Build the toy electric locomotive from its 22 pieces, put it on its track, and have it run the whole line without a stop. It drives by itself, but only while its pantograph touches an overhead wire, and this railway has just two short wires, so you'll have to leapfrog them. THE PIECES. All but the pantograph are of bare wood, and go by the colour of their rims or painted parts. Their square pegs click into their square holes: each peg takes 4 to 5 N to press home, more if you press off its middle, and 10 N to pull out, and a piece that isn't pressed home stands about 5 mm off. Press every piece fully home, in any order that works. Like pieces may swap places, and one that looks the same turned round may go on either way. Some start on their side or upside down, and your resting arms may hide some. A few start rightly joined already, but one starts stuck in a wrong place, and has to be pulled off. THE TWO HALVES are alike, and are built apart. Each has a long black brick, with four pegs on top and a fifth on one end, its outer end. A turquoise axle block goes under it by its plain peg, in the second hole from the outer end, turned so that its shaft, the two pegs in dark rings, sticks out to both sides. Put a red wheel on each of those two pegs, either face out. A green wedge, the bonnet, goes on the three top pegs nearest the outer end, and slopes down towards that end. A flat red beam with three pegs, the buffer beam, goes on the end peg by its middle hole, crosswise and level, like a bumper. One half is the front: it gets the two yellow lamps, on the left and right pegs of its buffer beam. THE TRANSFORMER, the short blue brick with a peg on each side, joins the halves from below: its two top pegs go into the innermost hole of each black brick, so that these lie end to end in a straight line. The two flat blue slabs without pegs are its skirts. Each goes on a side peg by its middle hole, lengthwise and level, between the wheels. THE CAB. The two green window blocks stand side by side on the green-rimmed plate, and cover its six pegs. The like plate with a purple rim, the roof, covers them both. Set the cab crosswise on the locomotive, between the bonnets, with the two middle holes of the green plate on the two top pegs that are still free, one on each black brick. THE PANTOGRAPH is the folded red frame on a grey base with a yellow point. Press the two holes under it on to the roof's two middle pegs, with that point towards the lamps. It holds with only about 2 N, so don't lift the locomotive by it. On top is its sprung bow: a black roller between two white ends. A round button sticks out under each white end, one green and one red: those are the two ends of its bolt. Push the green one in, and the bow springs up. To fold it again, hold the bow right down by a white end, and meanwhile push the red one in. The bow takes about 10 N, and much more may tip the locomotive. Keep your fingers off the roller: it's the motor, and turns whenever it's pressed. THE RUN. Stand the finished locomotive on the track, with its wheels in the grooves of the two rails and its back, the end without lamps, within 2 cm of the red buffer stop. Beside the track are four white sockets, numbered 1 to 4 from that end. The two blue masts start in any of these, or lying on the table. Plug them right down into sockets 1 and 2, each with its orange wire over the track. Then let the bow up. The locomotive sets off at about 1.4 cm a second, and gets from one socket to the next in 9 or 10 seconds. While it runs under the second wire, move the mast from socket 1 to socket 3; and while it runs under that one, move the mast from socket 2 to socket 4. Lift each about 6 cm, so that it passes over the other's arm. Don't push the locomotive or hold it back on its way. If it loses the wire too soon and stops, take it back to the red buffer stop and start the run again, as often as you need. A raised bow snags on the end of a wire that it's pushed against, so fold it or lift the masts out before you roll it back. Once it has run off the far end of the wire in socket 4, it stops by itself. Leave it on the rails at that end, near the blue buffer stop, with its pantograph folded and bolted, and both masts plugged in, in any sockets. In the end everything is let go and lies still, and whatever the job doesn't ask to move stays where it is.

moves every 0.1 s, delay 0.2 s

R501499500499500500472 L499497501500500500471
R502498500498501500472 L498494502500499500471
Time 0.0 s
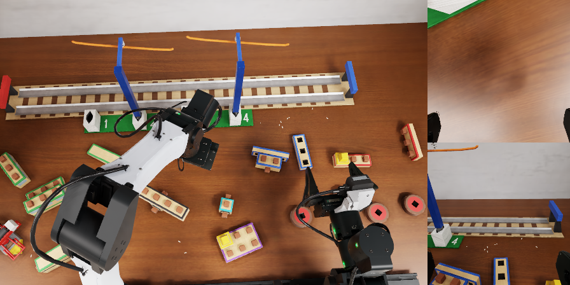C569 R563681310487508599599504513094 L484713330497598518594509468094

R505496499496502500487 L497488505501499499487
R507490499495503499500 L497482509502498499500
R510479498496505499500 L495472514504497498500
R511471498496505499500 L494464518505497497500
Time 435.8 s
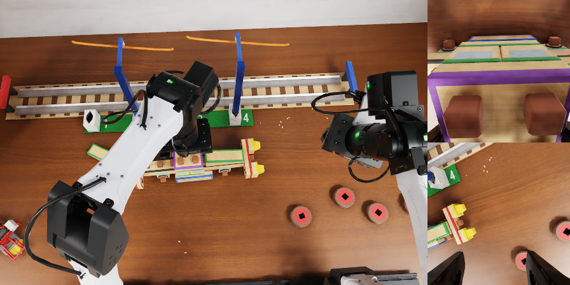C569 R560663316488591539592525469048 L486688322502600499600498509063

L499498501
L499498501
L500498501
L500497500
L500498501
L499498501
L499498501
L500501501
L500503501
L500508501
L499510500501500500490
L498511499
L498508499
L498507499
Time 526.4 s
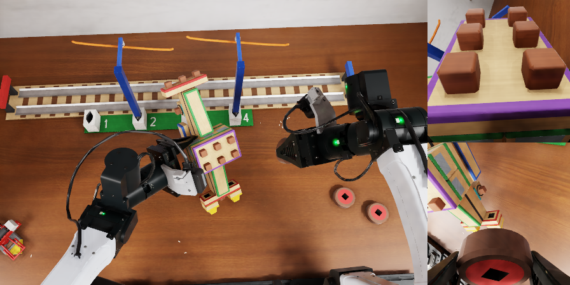C569 R537666313441579517578551535051 L492676317576531558522571433064

R493454501527480505490 L506467465524530499490
R493458500526479505490 L506469464524529499490
R493467501524478506490 L505472466521526498490
R492473503522477506490 L505475467519524498490
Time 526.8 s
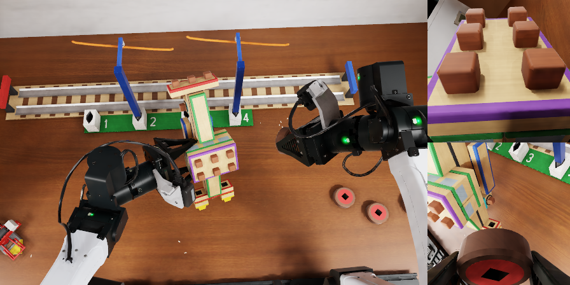C569 R535655314434572522568544559051 L491670312585523548508584446064

R491481506520476507490 L505478471515520498490
R491486508519475507490 L504481473512518498490
R491488509520476509490 L504484477509515498490
R492487511522476510490 L504486480507513497490
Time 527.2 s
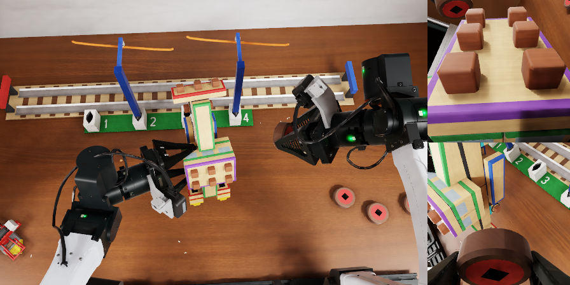C569 R532651315427566517551537578051 L490666309590518539501590457064

R492486511522477512490 L505488482506512497490
R493487513523478513490 L504488482505511497490
R493487514524479514490 L504490483504511497490
R494486515525480515490 L504490483503510497490
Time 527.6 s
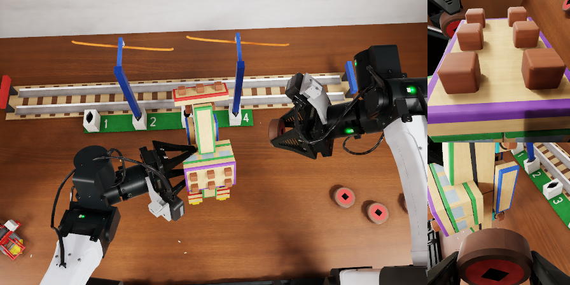C569 R529652318419558507529529591051 L490665308591516537499592461064

R495485516526482517490 L503490483503510497490
R496485518527484518490 L503490484503510497490
R497485518527487518490 L504490484503510497490
R498485518526490517490 L504490483503510497490
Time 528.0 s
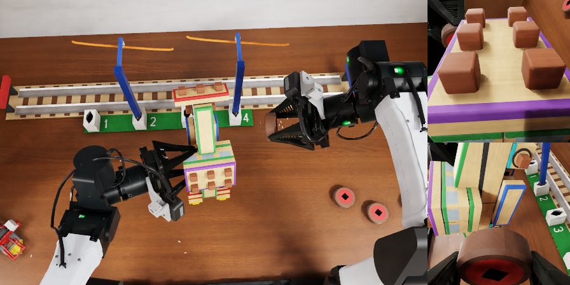C569 R526653322412547498507516598051 L490665307592516537499592461064

R499485516523492515490 L504490483503510497490
R499485515520494514490 L504490483503510497490
R495486512516497511490 L504490483503510497490
R493487510513499508490 L504490483503510497490
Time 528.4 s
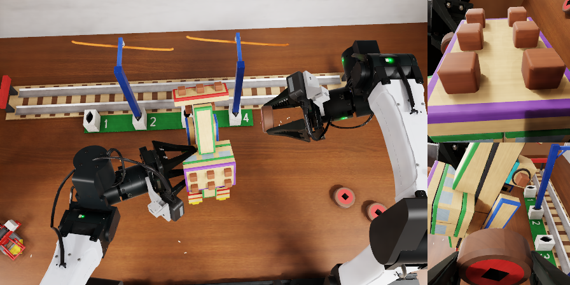C569 R525653326407536495494499600051 L490665307592516537499592461064

R491487505508500507490 L504492485503510498490
R493489499502500505490 L503494487502508498490
R491488494500500505490 L503496491501506499490
R491487494501500504490 L502498493500505499490
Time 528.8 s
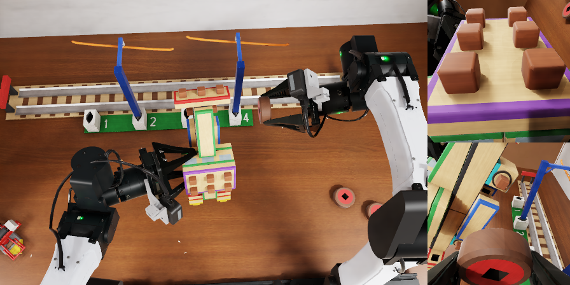C569 R523653330405531498493486599051 L491663305593514534499593463064

R491486493500500504490 L502498493500505499490
R492485493500500504490 L502498494500505499490
R495486493500500504490 L502499494500504499490
R498486493500500503490 L502499494500504499490
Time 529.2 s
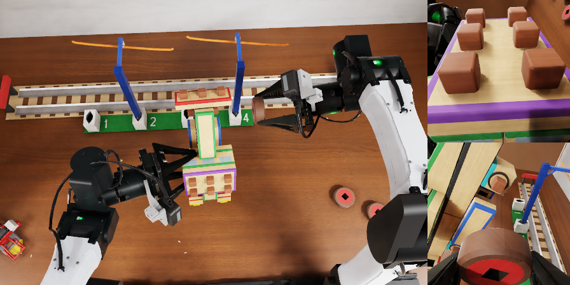C569 R520653330405530497493485599051 L491662305594514533499593464064

R499487494501500503490 L502499494500504499490
R499487495501500503490 L502499494500504499490
R499487495501500503490 L502499494500504499490
R499487495502500503490 L502499494500504499490
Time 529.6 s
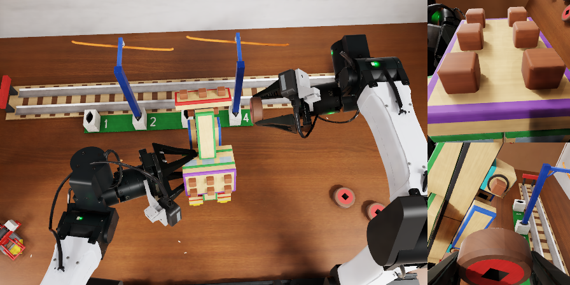C569 R520653330405530497493486599051 L491662305594514532499593464064

R499487495502500503490 L502499494500504499490
R499487494502500503490 L502499495500504499490
R499487494502500503490 L501500496
R499487494503500503490
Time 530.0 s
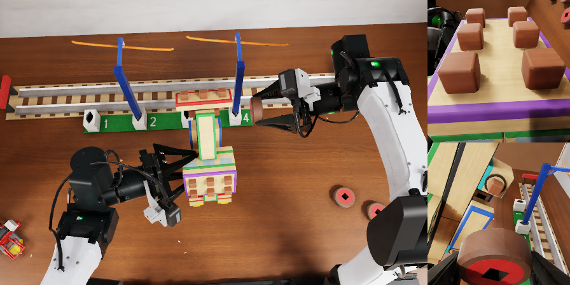C569 R520653330405530497493487599051 L491662304594513531499593464064

R499487495503500503490
R499487494502500503490
R499487494502500503490
R499487494502499503490
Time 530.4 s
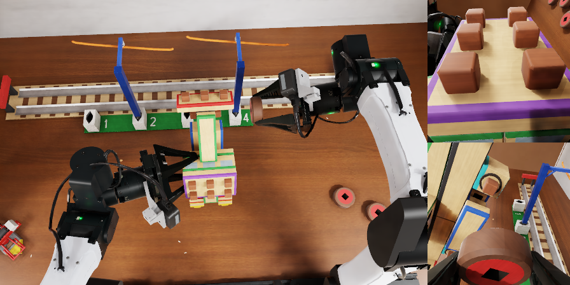C569 R520653330405530498493487599051 L491662303595513529498593464064

R500483492503499504490
R499478490505499505490
R499478492506499505490
R500479492506499505490
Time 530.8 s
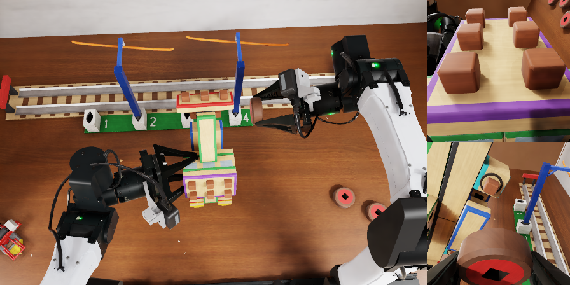C569 R520653330405530497494489599051 L491662303595513529498594465064

R500486495504500504490
R500490498503500503490
R500493498502500502490
R500494498
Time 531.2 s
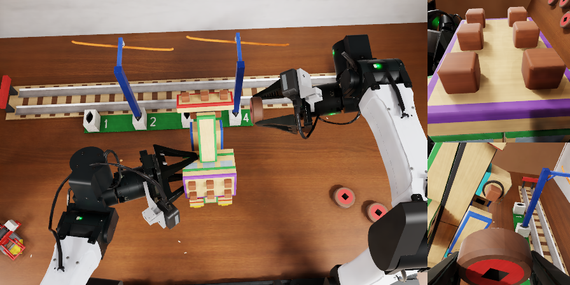C569 R520651329404529498494487599051 L491662303595512529498594465064

R500494498
R500494498
R500494498
R500494497
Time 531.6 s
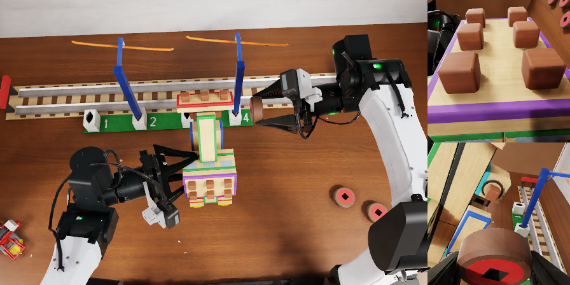C569 R519651329404529498494486599051 L491662303595513529498594465064

R500494497
R500493497
R500493497
R500493497
R500493497
R500493497
R500493498
R500493498
R500493498
R498493498
R495493497
R491494496500499501490
R487494494
R483494495
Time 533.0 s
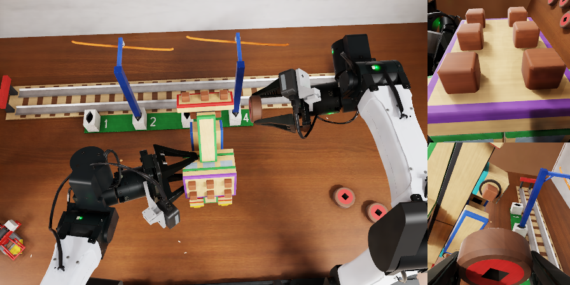C569 R519652330404529498494485599051 L491662303595513529498593464064

R483494494
R488495493495501499490
R490496494495502499490
R491497496497502499490
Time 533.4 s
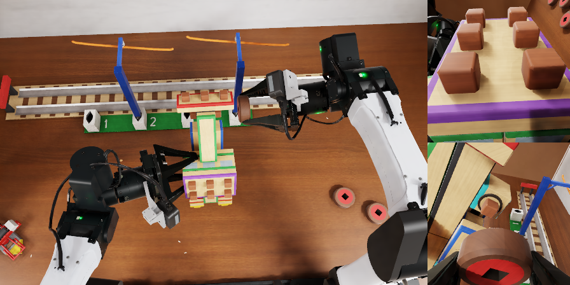C569 R513651330404527497492482598051 L491662303595513529498593464064

R491497495496501499490
R493496495496501499490
R495497497
R495497497
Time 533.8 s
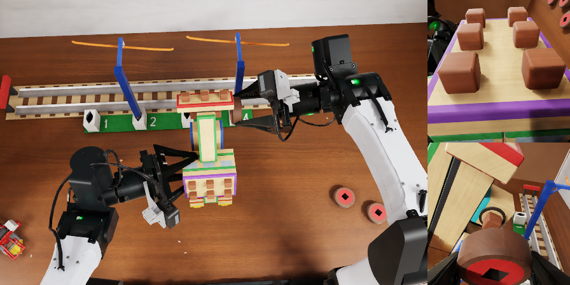C569 R509650329404526496492485599051 L491662303595513529498593464064

R494496497
R494496496
R497496497
R500497498
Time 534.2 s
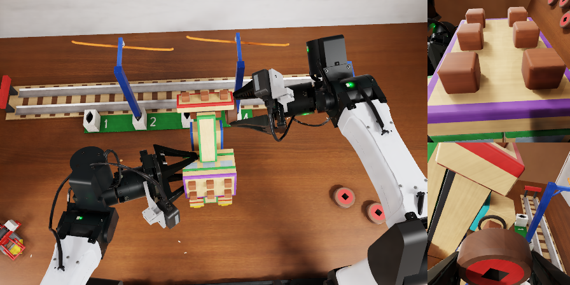C569 R507650328404526496492486599051 L491662303595513529498593464064

R501497499
R501497499
R501497499
R501497499
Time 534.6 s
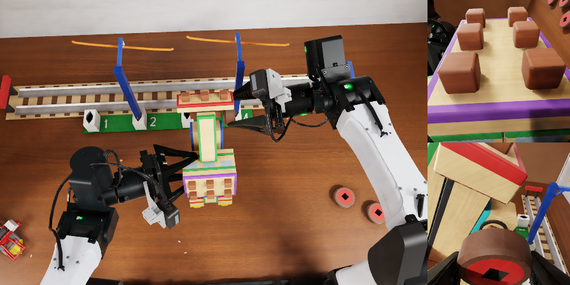C569 R506650328404526496492488599051 L491662303595513529498593464064

R501497499
R501497499
hold
hold
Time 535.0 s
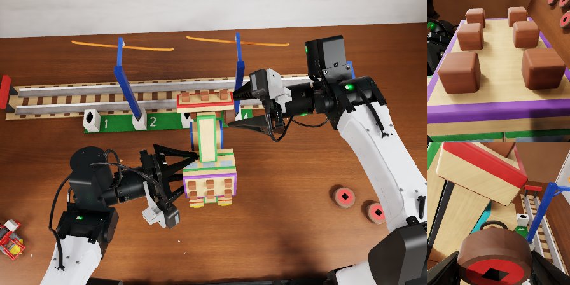C569 R506649328404527496493487599051 L491662303595513529498593464064

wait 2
R499501500 L501500500
hold
L502500499
R499501500 L502500499
L502500499
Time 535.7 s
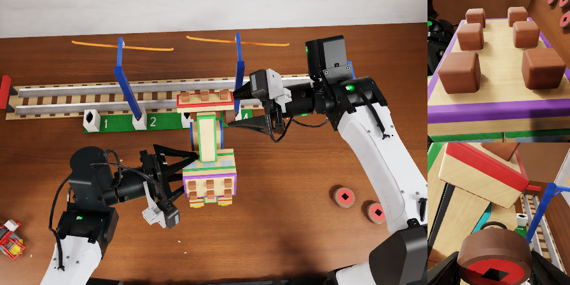C569 R506649328404527497493486599051 L491662303595513529498593464064

L502500499
L502500499
hold
hold
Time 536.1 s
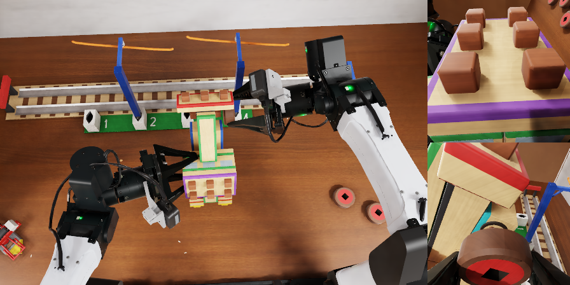C569 R506649328404527497493486599051 L491662303595513529498593465064

hold
hold
hold
hold
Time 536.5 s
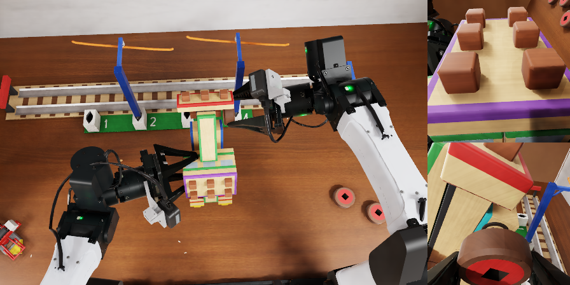C569 R506649328404527497493486599051 L491662304595513529498593464064

hold
R501500501501501500490
R501499502
R501499501
hold
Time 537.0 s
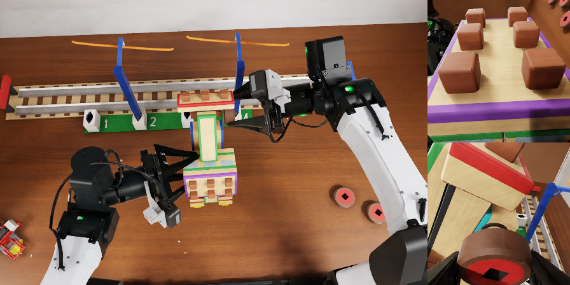C569 R506649328404527497493485599051 L491662303595513529498593464064

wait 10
R501499502499501500490
R502500502498502500490
R502500502
hold
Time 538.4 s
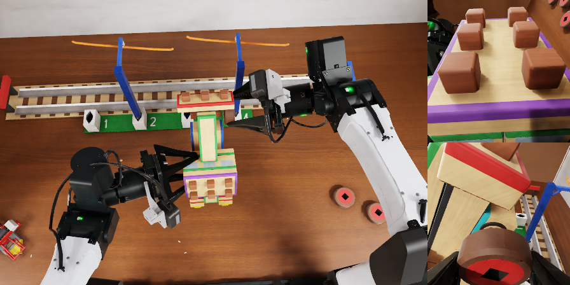C569 R506649328404527498494486599051 L491662303595513529499593464064

hold
hold
hold
R500502500
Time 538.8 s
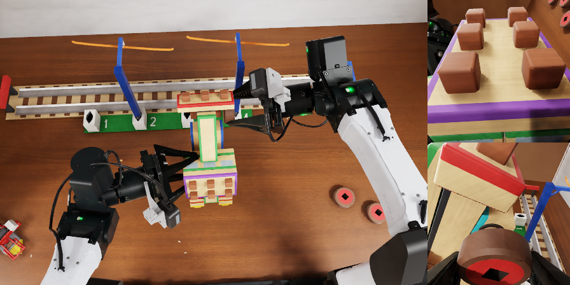C569 R506649328404527498494487599051 L491662303595513529499593464064

R499502501501500499490 L500500501
R499502500
R499502500
hold
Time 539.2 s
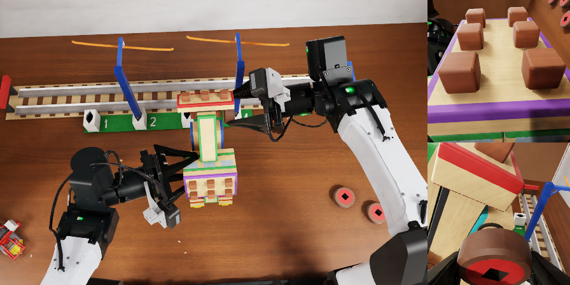C569 R506649328404528499495487599051 L491662303595513529499593464064

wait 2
R498501498
R496501497
R496501496500498500490
R494501495
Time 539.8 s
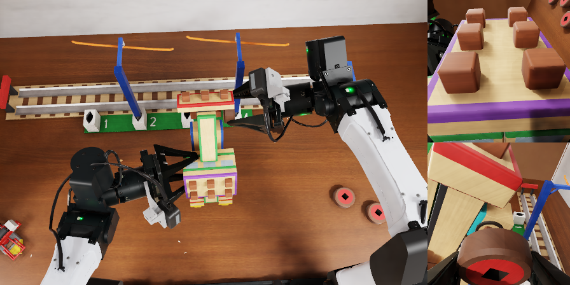C569 R506649329404528499495486599051 L491662303595513529499593464064

R493500494
R492500494500497500490
R494500495
R496500497
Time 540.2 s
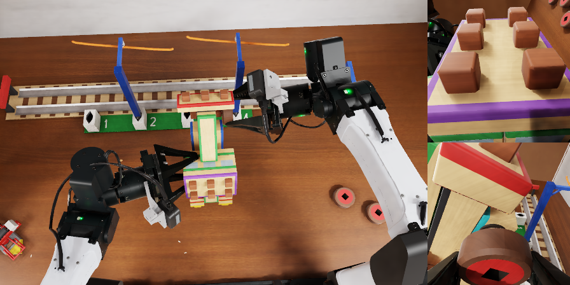C569 R505649328404528498494486599051 L491662303595513529499593464064

R497500497
R497500497
R497500497
R497500497
R497500497
R497500497
R497499498
R498499498
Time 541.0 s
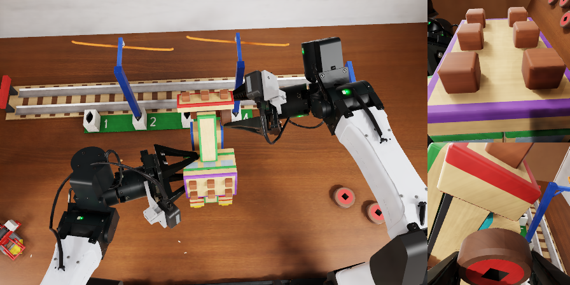C569 R505649327404528498493486599051 L492662303595513529498593464064

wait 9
R495498497500498502490 L502499496500503500490
R490497495500497504490 L505498492500506499490
R486496490499495505490 L509496484501511498490
R484495483497492506490 L513495475500517497490
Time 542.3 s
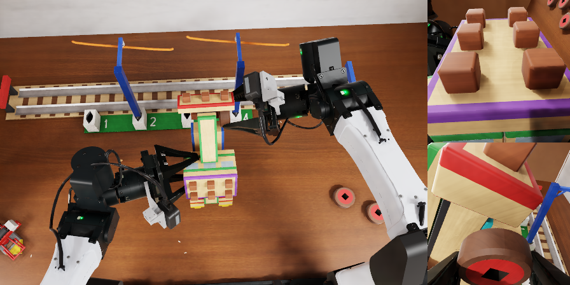C569 R504649327404528497493486599051 L492662303595513529498593464064

R486495481496492506490 L515495470500519496490
R485494479497491506490 L516494466500522496490
R483492476497489504490 L517494465500522496490
R480492474497487502490 L517494464500523496490
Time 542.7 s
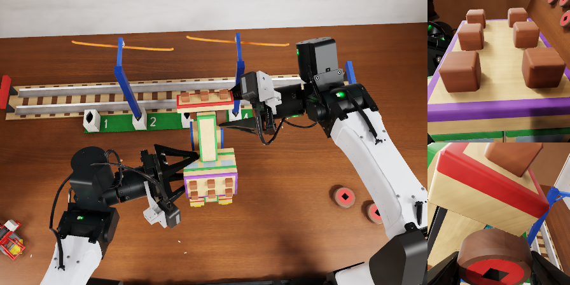C569 R502649327404526497492484598051 L492662304595513529498594465064

R482491479499491502490 L516494467501521496490
R483494485502494503490 L514494472501518497490
R481494481501493507490 L515495471501518497490
R481495475498492509490 L516495468500520497490
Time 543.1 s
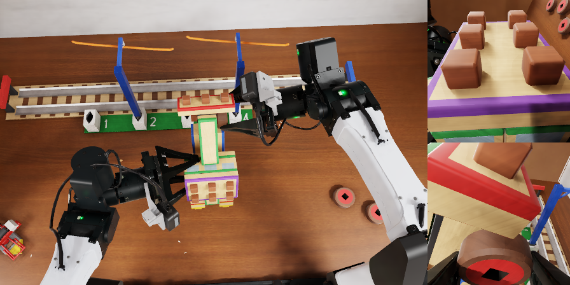C569 R502649326404529496492487599051 L492662302596512526498594465064

R484496477495492509490 L516495468500520497490
R487496480492491508490 L515495469500520497490
R486494477492487508490 L516494468501521496490
R483491475494483508490 L517493466501522496490
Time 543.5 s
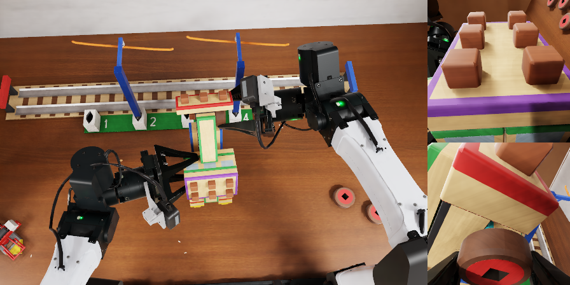C569 R502649327403525499495481598051 L492662303595513528498593464064

R485492479495484505490 L516494468500520496490
R485493486499486503490 L515494472500518497490
R482492484502486503490 L515495472500518497490
R479491481503487503490 L516494471501519497490
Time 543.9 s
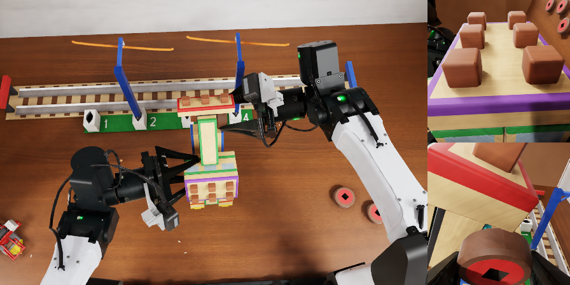C569 R502649326403525495492489599051 L492662302596512525498594465064

R481493484504491505490 L515494473501517497490
R484495487503494507490 L514495475500516497490
R488498489500496505490 L511496480499513498490
R494499488496498503490 L510497482499511498490
